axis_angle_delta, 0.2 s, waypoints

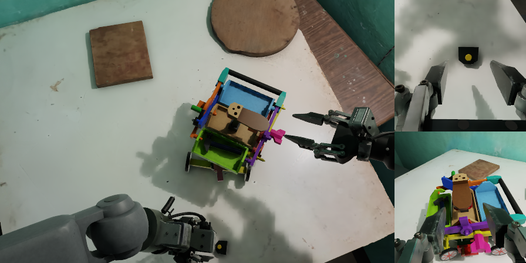R 444 -36 246, 33 86 -40, 93 -37 -2, 47. L 218 109 61, -3 -56 -83, -100 6 -1, 51. Camera 183 140 922, 33 2 -94, 6 -100 0

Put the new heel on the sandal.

right position: 0.0 0.0 0.0; gripper: 4.7
left position: -0.2 -0.8 -1.7; rotation: 0.03 0.96 0.28 0.4; gripper: 4.7
